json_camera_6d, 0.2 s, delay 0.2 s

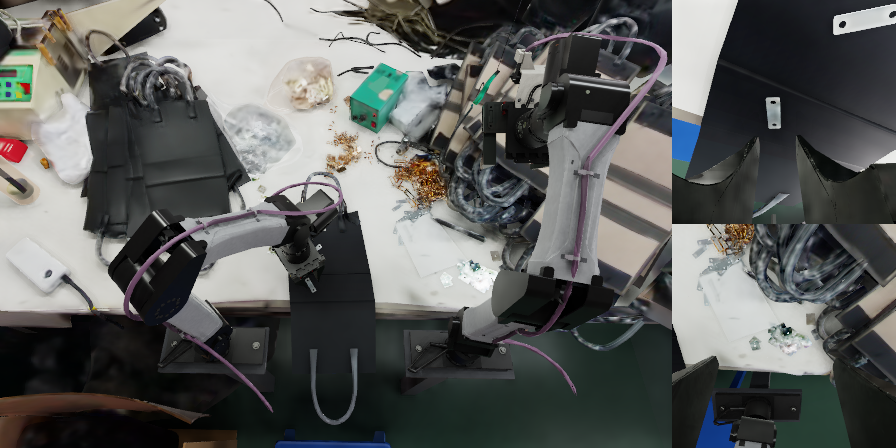R 310 -113 729, 2 -2 100, 100 1 -2, 87. L -60 124 920, 3 44 90, 85 -48 20, 27. Camera 913, -1 -46 -89
{"right": {"position": [0.310, -0.113, 0.729], "rotation": [0.007, -1.000, -0.015, 1.000, 0.008, -0.024], "gripper": 0.087}, "left": {"position": [-0.060, 0.124, 0.920], "rotation": [-0.522, -0.759, 0.388, 0.852, -0.483, 0.201], "gripper": 0.027}}

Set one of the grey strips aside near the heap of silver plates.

{"right": {"position": [0.310, -0.113, 0.729], "rotation": [0.007, -1.000, -0.016, 1.000, 0.008, -0.024], "gripper": 0.087}, "left": {"position": [-0.062, 0.138, 0.944], "rotation": [-0.522, -0.752, 0.403, 0.853, -0.457, 0.252], "gripper": 0.027}}
